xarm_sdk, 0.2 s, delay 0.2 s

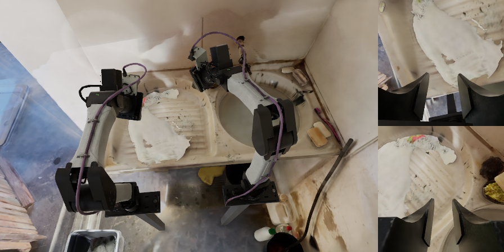R 432 -58 186, 57 57 -59, 71 -71 0, 31. L 297 201 185, 53 -16 -84, -28 -96 1, 49. Camera -184 13 894, 50 -3 -86, -8 -100 -2
right.set_servo_cartesian([431.7, -57.7, 186.2, -179.8, -54.0, 44.9])
right.set_gripper_position(299)
left.set_servo_cartesian([297.0, 201.5, 185.1, 179.4, -33.3, -15.7])
left.set_gripper_position(481)

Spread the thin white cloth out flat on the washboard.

right.set_servo_cartesian([431.8, -57.7, 186.3, -180.0, -54.1, 45.0])
left.set_servo_cartesian([309.3, 193.9, 226.2, 179.5, -42.2, -18.1])
left.set_gripper_position(489)
